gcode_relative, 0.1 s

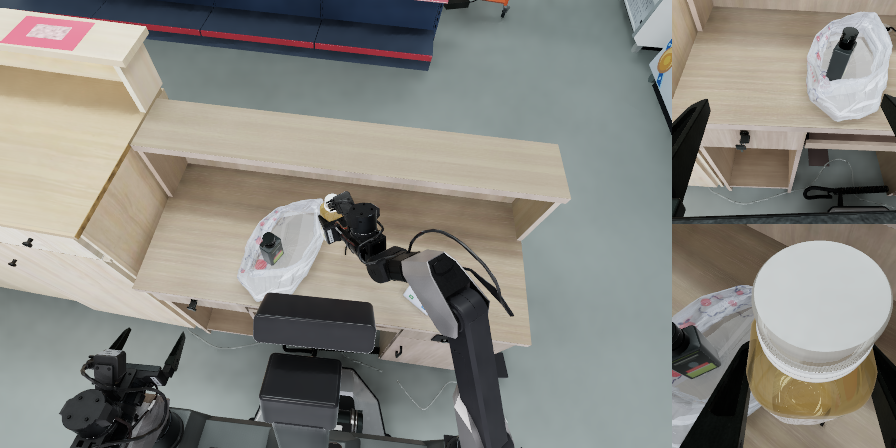R 491 -1 247, 75 50 -43, 55 -84 0, 60. L 137 336 294, 96 -2 -26, -1 -100 5, 106. Camera 9 -28 1030, 50 2 -87, 7 -100 2

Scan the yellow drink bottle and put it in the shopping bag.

T1 G91 G1 X4.1 Y9.5 Z-0.2 A-0.2 B0.1 C1.1 S44.6
